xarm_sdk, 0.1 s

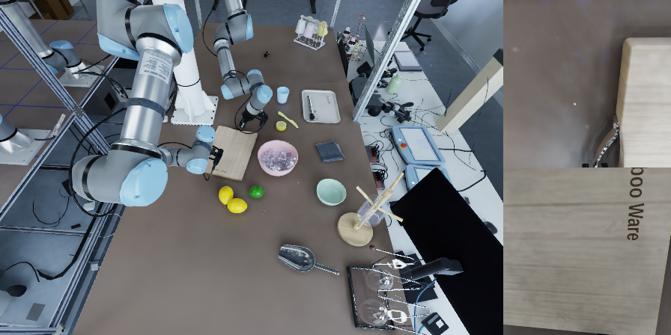R 95 -422 24, -32 20 -93, -24 -96 -12, 0. L 284 -151 21, -46 10 -88, -21 -98 0, 14. Camera 421 -1127 1002, -4 57 -82, 100 7 0
right.set_servo_cartesian([95.2, -421.9, 24.4, -172.4, 20.7, -11.1])
right.set_gripper_position(0)
left.set_servo_cartesian([284.1, -151.0, 20.8, -180.0, 27.9, -12.1])
left.set_gripper_position(133)

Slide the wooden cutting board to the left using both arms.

right.set_servo_cartesian([95.3, -421.6, 24.4, -172.4, 20.6, -11.0])
left.set_servo_cartesian([283.4, -151.5, 20.3, -179.9, 21.1, -12.0])
left.set_gripper_position(206)
